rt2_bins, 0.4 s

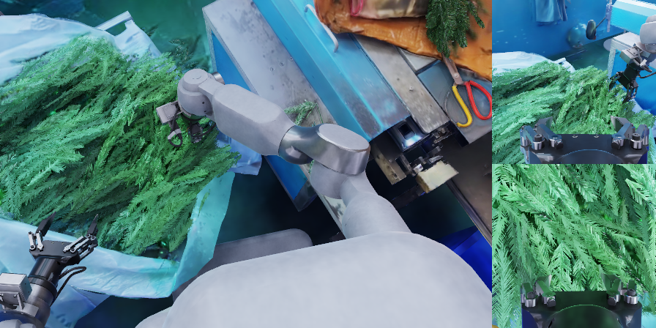R 548 87 -127, 10 21 -97, 95 27 16, 75. L 299 324 142, 78 -22 -58, -27 -96 0, 88. Camera 113 -4 1009, 25 -5 -97, -20 -98 0

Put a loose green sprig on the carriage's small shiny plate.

0 129 129 122 128 128 128 38 128 128 128 128 128 128 0
